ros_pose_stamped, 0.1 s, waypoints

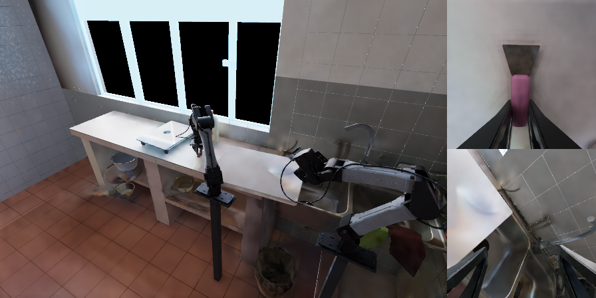R 170 -87 246, 91 25 -32, 41 -50 76, 89. L 273 613 15, 0 -2 -100, 39 -92 2, 21. Camera -717 -184 817, 73 45 -52, 52 -85 -1
right_pose: {position: {x: 0.1700, y: -0.0868, z: 0.2461}, orientation: {x: 0.669, y: 0.462, z: 0.550, w: 0.191}}
right_gripper: {position: 0.0891}
left_pose: {position: {x: 0.2730, y: 0.6129, z: 0.0154}, orientation: {x: 0.980, y: 0.198, z: -0.003, w: 0.009}}
left_gripper: {position: 0.0213}

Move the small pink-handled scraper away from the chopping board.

right_pose: {position: {x: 0.1703, y: -0.0866, z: 0.2458}, orientation: {x: 0.673, y: 0.460, z: 0.548, w: 0.189}}
right_gripper: {position: 0.0890}
left_pose: {position: {x: 0.2718, y: 0.6145, z: 0.0147}, orientation: {x: 0.980, y: 0.197, z: -0.006, w: 0.005}}
left_gripper: {position: 0.0000}
